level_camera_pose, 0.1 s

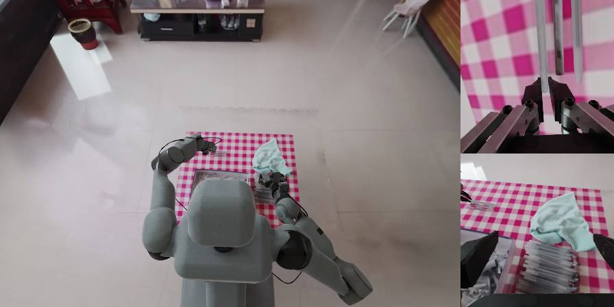R 200 1175 544, -9 58 81, 100 2 10, 100. L -156 1431 840, 14 92 37, -13 39 -91, 8. Camera 1446, -1 87 49, 100 1 0
R550794386491558581600502510100 L461858460514592537487539409008

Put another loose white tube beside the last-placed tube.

L462858460514591538487540409023
